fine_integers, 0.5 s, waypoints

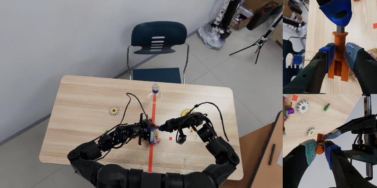R 278 -31 235, -12 77 -63, -47 52 72, 10. L 288 3 228, 40 -77 -49, -78 -1 -63, 14. Camera -28 50 1249, 44 3 -90, 9 -100 1
27811,-3114,23483,-7430,26443,12990,951,28786,336,22756,15195,-21081,14985,1399

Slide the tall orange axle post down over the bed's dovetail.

27904,-3216,23380,-7308,26446,12964,0,28815,333,22782,15188,-21067,15009,2910
